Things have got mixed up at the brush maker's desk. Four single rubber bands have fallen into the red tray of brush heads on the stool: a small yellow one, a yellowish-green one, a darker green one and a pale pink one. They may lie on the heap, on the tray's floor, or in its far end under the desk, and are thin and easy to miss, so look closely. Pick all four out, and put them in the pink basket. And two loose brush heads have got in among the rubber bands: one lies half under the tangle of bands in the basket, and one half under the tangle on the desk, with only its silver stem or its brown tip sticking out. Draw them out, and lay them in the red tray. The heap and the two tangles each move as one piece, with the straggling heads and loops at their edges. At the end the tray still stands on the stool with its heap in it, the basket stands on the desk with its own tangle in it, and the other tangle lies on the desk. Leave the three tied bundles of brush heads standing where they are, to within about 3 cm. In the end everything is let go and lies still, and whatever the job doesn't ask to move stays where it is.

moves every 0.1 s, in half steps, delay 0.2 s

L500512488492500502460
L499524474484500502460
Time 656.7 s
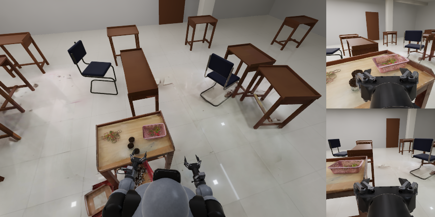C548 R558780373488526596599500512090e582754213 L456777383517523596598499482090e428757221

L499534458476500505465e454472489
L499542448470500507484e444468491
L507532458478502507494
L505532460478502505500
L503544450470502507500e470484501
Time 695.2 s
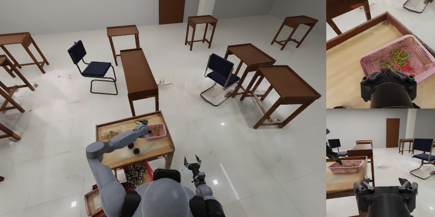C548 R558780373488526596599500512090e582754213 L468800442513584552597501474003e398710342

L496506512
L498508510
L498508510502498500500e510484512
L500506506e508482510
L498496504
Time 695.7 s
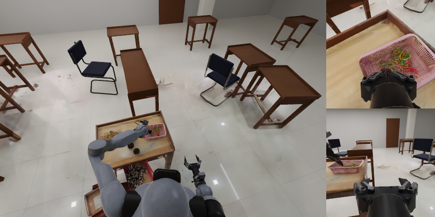C548 R558780373488526596599500512090e582754213 L468804443513584552597501475003e401707344

L498494504
L500494504
L500494504
L500494504
L500494504
L500494504
L500496504
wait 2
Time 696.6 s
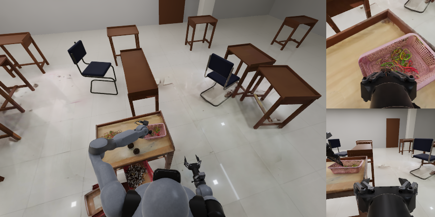C548 R558780373488526596599500512090e582754213 L468804444512584553597502475003e402705345

hold
hold
L500498500500500500514
L500496500500500500513
L494482498500498500509
L490468494e490468498
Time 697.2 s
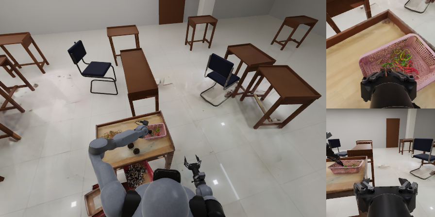C548 R558780373488526596599500512090e582754213 L468804444512584553597502475009e401704345

L474436491498494500500e476452489
L460416485498492502500
L446432483500492500500
L441460478500494500500
L439482476498494502500
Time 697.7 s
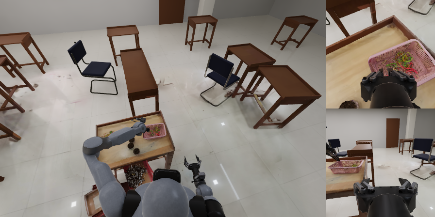C548 R558780373488526596599500512090e582754213 L462791442510585552598501480014e396697342

L441492478498494500500e469474471
L435502476498494500500e469474469
L429506478498494502500
L431504478498494502500
L431504476498494502500
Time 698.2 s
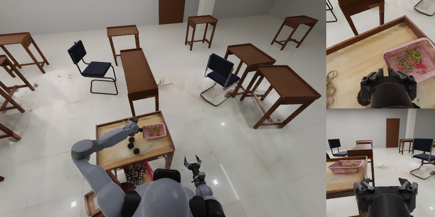C548 R558780373488526596599500512090e582754213 L446787437507585552599501486014e387692334

L433504476498494500500
L435506476498494500500
L431504476498494502500e475486465
L435504478e479484467
L433504478498496500500
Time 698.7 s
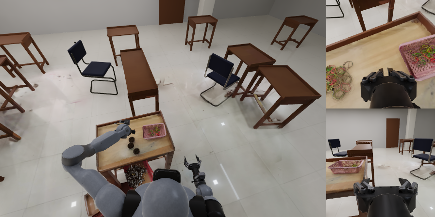C548 R558780373488526596599500512090e582754213 L430788431504586551600501492014e379691324

L429506476498494500500
L431506478498492502500
L433506476498494502500
L431506476498494500500
L431508476496494500500
